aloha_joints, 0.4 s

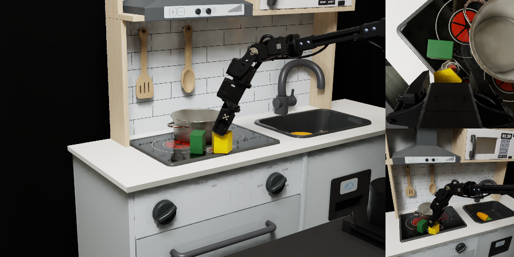R joints 28 -2 16 10 52 -24, 299 179 60, 29 31 -91, 73 -68 0, 55. Camera -551 849 355, 79 -55 -27, -58 -82 0
[0.480, -0.030, 0.283, 0.181, 0.905, -0.418, 0.99]

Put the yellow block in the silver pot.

[0.482, 0.001, 0.364, 0.192, 0.812, -0.442, 0.28]
